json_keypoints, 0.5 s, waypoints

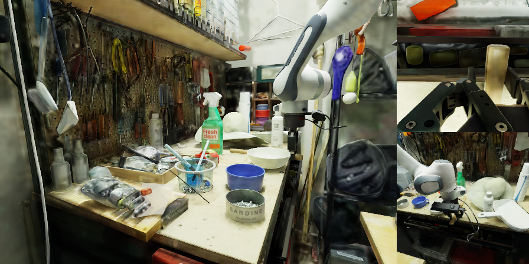R 354 -403 11, -1 0 -100, 2 100 0, 41. Camera 316 479 253, 44 -88 -17, -90 -44 -2
{"arm": {"points": [354.8, -403.1, 131.4, 353.0, -433.2, 11.4, 354.4, -372.7, 11.4]}}

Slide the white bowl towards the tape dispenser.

{"arm": {"points": [372.7, -401.0, 208.9, 371.9, -421.1, 86.8, 373.0, -361.5, 91.7]}}
